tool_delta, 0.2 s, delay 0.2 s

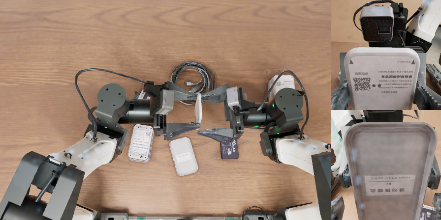R 73 691 226, -100 1 0, 0 3 100, 85. L 52 666 226, 100 0 0, 0 -3 -100, 60. Camera 890, -2 95 33, 100 2 0

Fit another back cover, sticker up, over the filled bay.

R501528461482500500501 L501498498502500502494
